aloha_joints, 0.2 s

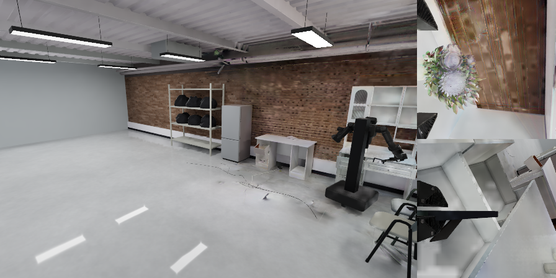R joints 32 -34 -7 -92 -8 -10 78, 192 -226 -10, 3 86 -50, 95 -19 -26, 13. L joints 33 18 51 -159 44 55 -24, 371 314 338, 92 -30 -27, -31 -95 -2, 108. Camera -3850 -1352 1109, 53 82 -23, 84 -54 0
[0.578, 0.322, 0.894, -2.776, 0.772, 0.952, -0.425, 1.00, 0.557, -0.591, -0.127, -1.614, -0.142, -0.174, 1.355, 0.12]

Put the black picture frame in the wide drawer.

[0.578, 0.322, 0.894, -2.776, 0.772, 0.952, -0.425, 1.00, 0.499, -0.570, -0.084, -1.512, -0.120, -0.229, 1.350, 0.00]
